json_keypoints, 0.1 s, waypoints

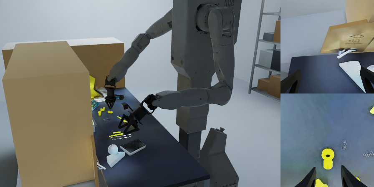R 465 -431 51, 1 -1 -100, 58 81 0, 36. L 603 279 224, 80 5 -59, -4 -99 -14, 89. Base. Camera 985 1445 869, -36 -87 -34, -92 38 0
{"right": {"points": [463.4, -429.4, 171.1, 448.4, -453.6, 51.2, 480.9, -408.0, 51.0]}, "left": {"points": [506.3, 272.4, 295.6, 600.8, 224.6, 217.0, 604.7, 332.9, 231.9]}, "base": [0.0, 0.0, 0.000]}

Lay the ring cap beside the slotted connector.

{"right": {"points": [462.4, -429.1, 169.6, 447.1, -453.4, 49.6, 481.6, -407.5, 49.6]}, "left": {"points": [506.3, 272.4, 296.0, 600.9, 224.6, 217.5, 604.8, 332.8, 232.5]}, "base": [-0.1, -0.9, -0.001]}
